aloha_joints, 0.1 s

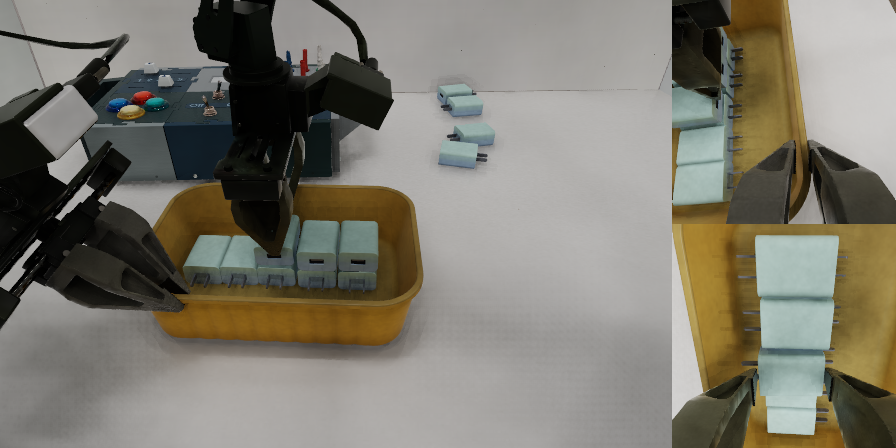R joints 60 29 11 -5 49 154, 237 54 60, 3 -1 -100, -100 5 -3, 47. L joints -9 19 72 79 -49 12, 143 124 59, -2 -72 -69, -98 16 -13, 6. Camera -101 -9 310, 80 2 -60, 1 -100 -2
[-0.157, 0.334, 1.261, 1.372, -0.859, 0.218, 0.10, 1.039, 0.499, 0.188, -0.082, 0.864, 2.690, 0.69]

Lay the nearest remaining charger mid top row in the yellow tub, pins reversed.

[-0.157, 0.334, 1.261, 1.372, -0.859, 0.218, 0.00, 1.038, 0.502, 0.195, -0.082, 0.858, 2.691, 0.54]
